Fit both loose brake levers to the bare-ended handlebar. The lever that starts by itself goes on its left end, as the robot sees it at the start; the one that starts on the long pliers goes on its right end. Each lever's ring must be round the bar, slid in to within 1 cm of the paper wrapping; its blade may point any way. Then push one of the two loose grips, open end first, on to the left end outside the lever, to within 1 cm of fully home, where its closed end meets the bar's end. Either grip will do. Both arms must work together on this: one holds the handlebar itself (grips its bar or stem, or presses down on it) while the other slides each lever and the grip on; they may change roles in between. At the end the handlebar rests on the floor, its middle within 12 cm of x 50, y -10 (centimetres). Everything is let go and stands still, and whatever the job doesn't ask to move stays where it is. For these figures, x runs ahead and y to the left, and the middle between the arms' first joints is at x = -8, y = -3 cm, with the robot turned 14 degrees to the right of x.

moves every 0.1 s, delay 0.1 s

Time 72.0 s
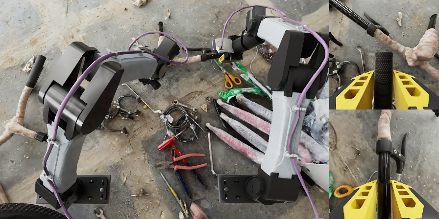C575 R562682358456589512490482598022 L480671333473588539579497561032

L457482495492525497490
L462483500495528495490
L468484502497531493490
L471484503498532492490
L472484503499533492490
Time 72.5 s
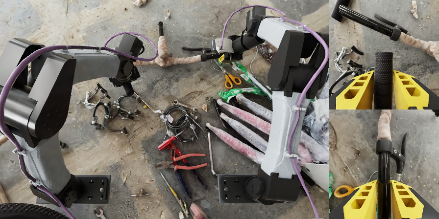C575 R562682358456589512490482598022 L460670327483594530591504541032

L471483504499533492490
L472484502499533492490
L472484501499534492490
L472485498499534492490
L471486495498534492490
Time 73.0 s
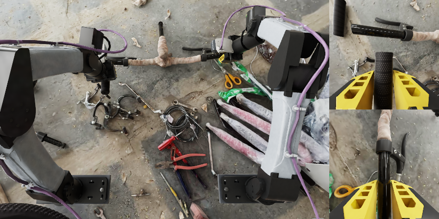C575 R562682358456589512490482598022 L444668329499596527599498512032

L471485493497534492490
L471483494497534492490
L472483496497534492490
L472488494495534492490
L473495488493534491490
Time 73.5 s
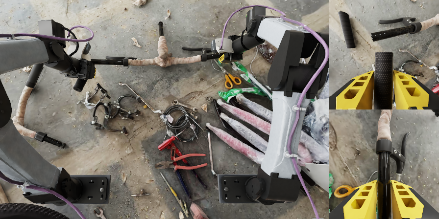C575 R562682358456589512490482598022 L427664330512597523598492481032

L474502483490534491490
L474504481489533490490
L483507489491530490490
L492511494492526490490
L506514497493519490490
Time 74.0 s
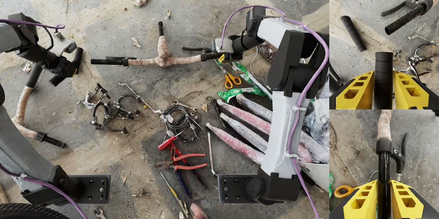C575 R562682358456589512490482598022 L411665332520597511587487453032

L513514497494513491490
L516511496495508492490
L516507498497506492490
L516505500498505493490
L515505500498504493490
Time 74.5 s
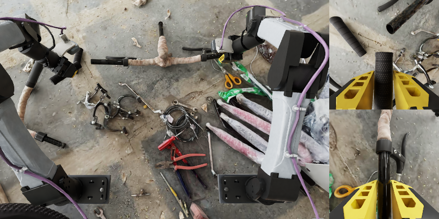C575 R562682358456589512490482598022 L410671334523597505581483444032

L514505499497503493490
L514506499497503493490
L514505499497503493490
L514503496497503493490
L514501494497502493490
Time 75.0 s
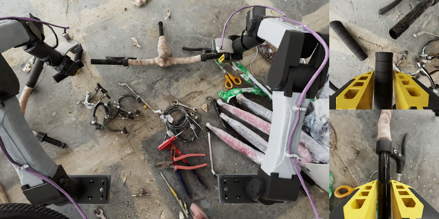C575 R562682358456589512490482598022 L411674337523597505581483443032

L514500493497502493490
L513499492497502493490
L513499493497502493490
L513499492497502493490
L511500493498502494490
L508500495498502496490
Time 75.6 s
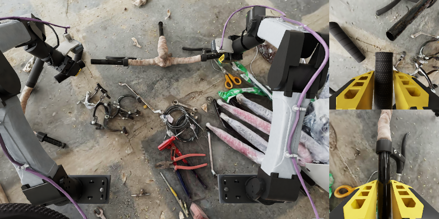C575 R562682358456589512490482598022 L413674337526596504580480443032

L505500496
L502501497
hold
hold
hold
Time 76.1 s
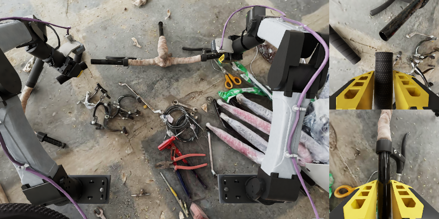C575 R562682358456589512490482598022 L415674335530595501578477442032

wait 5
L503502501
L506503502
L510504503
L511506503
L508505503
L507506505
